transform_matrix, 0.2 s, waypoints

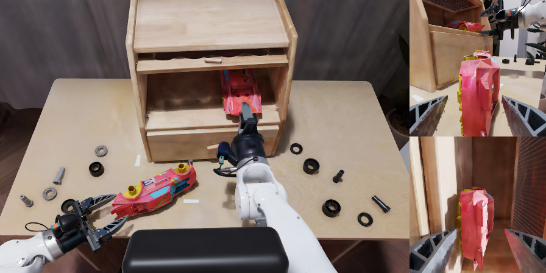R 529 -121 207, 100 5 -7, 7 0 100, 58. L 334 216 57, 53 -85 -5, -85 -53 -1, 62. Camera -4 2 853, 58 -2 -81, -2 -100 1
right matrix: -0.052 0.071 0.996 0.529 0.999 -0.003 0.053 -0.121 0.007 0.998 -0.070 0.207; gripper: 0.058
left matrix: 0.020 -0.848 0.530 0.334 -0.048 -0.530 -0.846 0.216 0.999 -0.009 -0.051 0.057; gripper: 0.062

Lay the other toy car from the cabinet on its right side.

right matrix: -0.044 0.073 0.996 0.541 0.999 -0.004 0.045 -0.121 0.007 0.997 -0.073 0.205
left matrix: 0.029 -0.847 0.530 0.334 -0.042 -0.531 -0.846 0.216 0.999 0.002 -0.051 0.058; gripper: 0.061
